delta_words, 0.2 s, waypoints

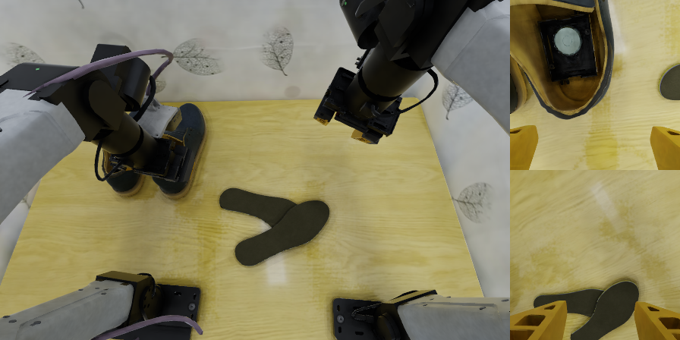R 135 363 244, -6 98 19, 88 14 -45, 46. L -196 431 204, 3 99 13, 98 0 -22, 76. Camera 562, -4 91 41, 100 4 0

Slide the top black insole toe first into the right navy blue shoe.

R right 0 tipaway 0 L right 47 down 29 near 53 tipaway 1 cw 17 tipright 5 open 1
